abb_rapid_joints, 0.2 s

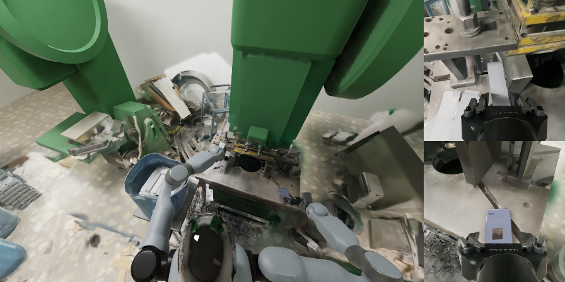R joints 4 -4 -75 95 83 -18 -5, 443 -544 66, 61 6 -79, 9 -100 0, 85. L joints 157 91 -87 -40 -127 38 -11, 749 -96 122, 47 -26 -84, -48 -88 0, 45. Camera -69 -19 1238, 67 2 -74, 1 -100 -2
T_ROB_R: MoveAbsJ [4.0,-4.4,-74.6,95.3,82.9,-18.3,-4.9], vmax, fine, tool0;
T_ROB_R: g_MoveTo 84.5;
T_ROB_L: MoveAbsJ [157.4,91.4,-87.3,-39.5,-126.8,37.6,-11.3], vmax, fine, tool0;
T_ROB_L: g_MoveTo 45.2;

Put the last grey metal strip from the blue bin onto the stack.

T_ROB_R: g_MoveTo 85.2;
T_ROB_L: MoveAbsJ [157.4,91.4,-87.3,-39.5,-126.7,37.6,-11.3], vmax, fine, tool0;
T_ROB_L: g_MoveTo 52.2;
